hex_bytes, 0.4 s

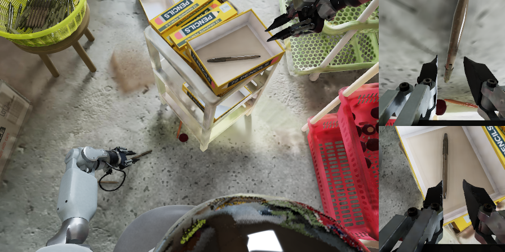R 188 569 419, -63 78 2, -12 -12 99, 22. L -227 1220 274, 49 83 24, -44 0 90, 28. Camera 1232, 0 95 32, 100 0 0

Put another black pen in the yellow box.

800800800800800800C167EE8137EC7F77F67F7BCF
